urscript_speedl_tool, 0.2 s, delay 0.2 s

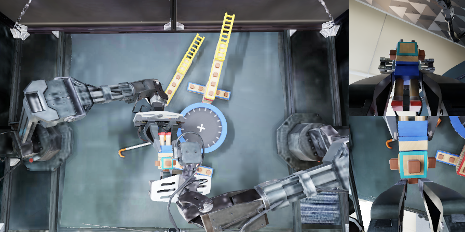R -27 629 -83, -39 88 25, 91 40 1, 12. L -30 635 -17, 19 -42 -89, 91 42 0, 30. Camera 853, -1 99 11, 100 1 0

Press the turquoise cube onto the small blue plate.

speedl(in_tool([0.003, -0.002, 0.001, 0.00, 0.01, 0.03]), a=5) # right
rq_move(148) # right
speedl(in_tool([0.003, 0.002, 0.000, -0.01, 0.00, -0.01]), a=5) # left
rq_move(255) # left
